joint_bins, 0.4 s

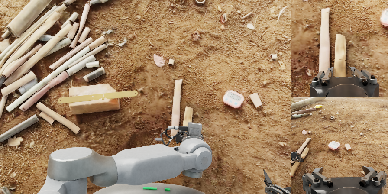R joints -108 77 57 114 9 -15 -32, 289 -354 215, 77 18 -61, 23 -97 1, 97. L joints 29 -87 55 -62 -92 7 -59, 416 -88 21, 43 0 -90, -1 -100 0, 37. Camera 125 35 1239, 32 3 -95, 11 -99 0

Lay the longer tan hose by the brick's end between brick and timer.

128 128 128 128 128 128 128 255 128 130 128 122 128 128 124 109
